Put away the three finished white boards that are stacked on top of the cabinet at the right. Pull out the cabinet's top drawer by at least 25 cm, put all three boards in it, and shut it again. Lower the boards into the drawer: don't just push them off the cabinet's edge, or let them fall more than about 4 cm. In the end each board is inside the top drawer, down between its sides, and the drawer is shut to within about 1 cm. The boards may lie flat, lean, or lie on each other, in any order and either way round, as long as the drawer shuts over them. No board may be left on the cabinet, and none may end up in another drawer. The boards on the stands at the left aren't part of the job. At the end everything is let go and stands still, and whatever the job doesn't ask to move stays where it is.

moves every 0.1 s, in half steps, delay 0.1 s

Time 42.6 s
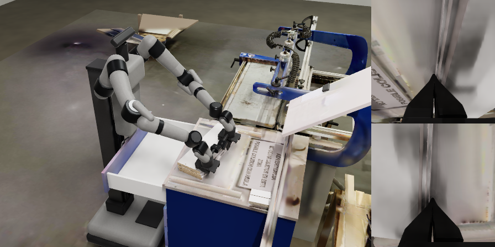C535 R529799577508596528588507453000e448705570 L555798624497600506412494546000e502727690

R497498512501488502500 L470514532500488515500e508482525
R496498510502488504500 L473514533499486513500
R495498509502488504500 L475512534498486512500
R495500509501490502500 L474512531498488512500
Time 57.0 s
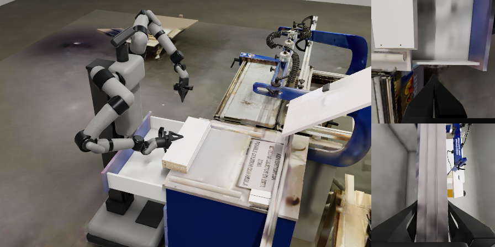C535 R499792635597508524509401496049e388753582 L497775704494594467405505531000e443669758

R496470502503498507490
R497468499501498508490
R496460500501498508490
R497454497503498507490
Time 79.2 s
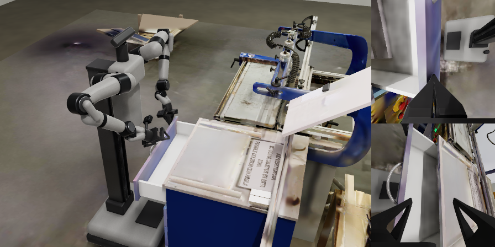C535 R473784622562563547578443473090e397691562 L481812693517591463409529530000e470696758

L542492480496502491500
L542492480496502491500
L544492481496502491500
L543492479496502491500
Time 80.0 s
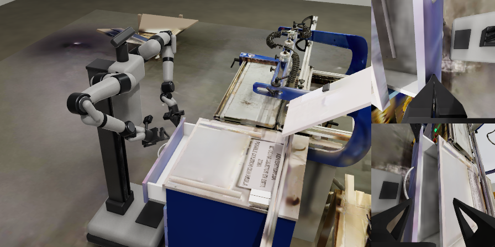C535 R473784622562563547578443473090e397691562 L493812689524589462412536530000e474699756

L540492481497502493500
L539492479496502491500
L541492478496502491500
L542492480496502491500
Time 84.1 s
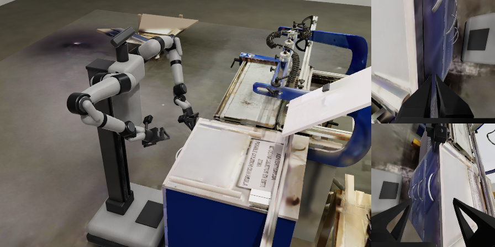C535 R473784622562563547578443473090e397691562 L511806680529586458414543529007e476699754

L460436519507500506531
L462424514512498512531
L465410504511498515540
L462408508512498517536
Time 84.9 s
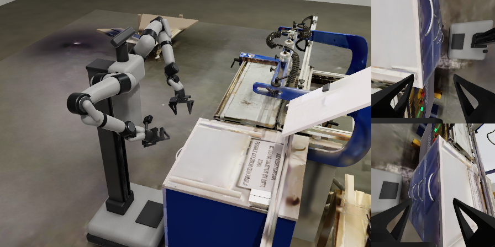C535 R473784622562563547578443473090e397691562 L498780682515594469408525531089e462679757

L503498501
L499502503
L499500503
L500500504
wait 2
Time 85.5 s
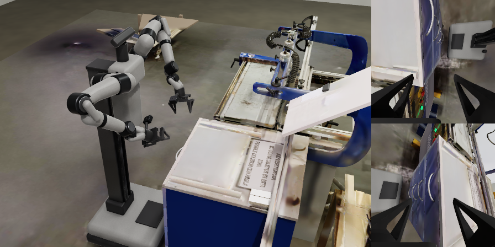C535 R473784622562563547578443473090e397691562 L498780682515594469408525531089e461678757

hold
hold
hold
hold
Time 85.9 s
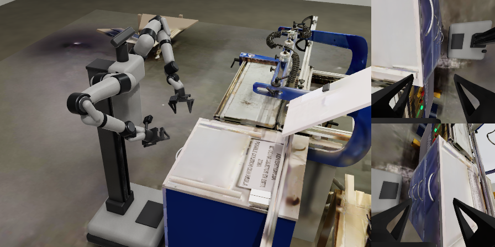C535 R473784622562563547578443473090e397691562 L498780682515594469408525531089e461678757

hold
hold
hold
hold
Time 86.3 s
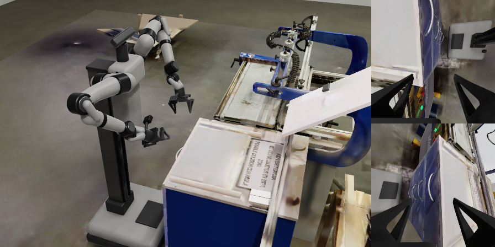C535 R473784622562563547578443473090e397691562 L498780682515594469408525531089e461678757

hold
hold
hold
hold
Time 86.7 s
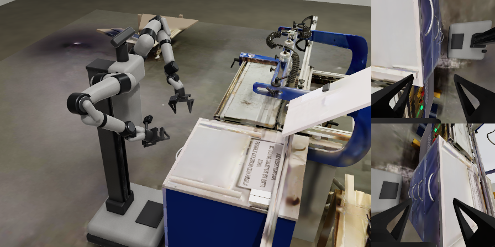C535 R473784622562563547578443473090e397691562 L498780682515594469408525531089e461678757

done
